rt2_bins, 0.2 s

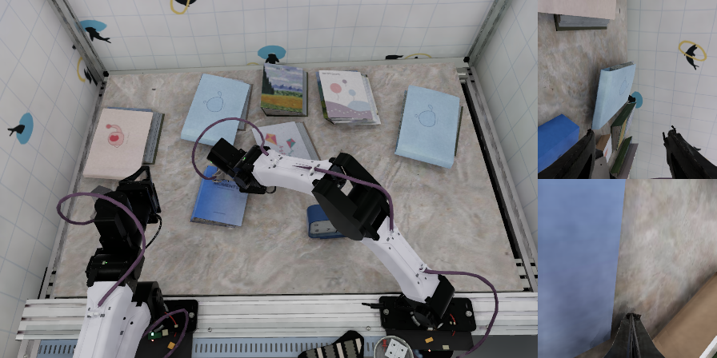R 375 70 13, 57 -7 -82, 81 -11 57, 0. L 266 306 174, 95 1 -32, 32 0 95, 47. Camera -172 -7 943, 49 5 -87, 0 -100 -5

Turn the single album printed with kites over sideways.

0 126 122 127 125 130 128 255 128 128 128 128 128 128 123
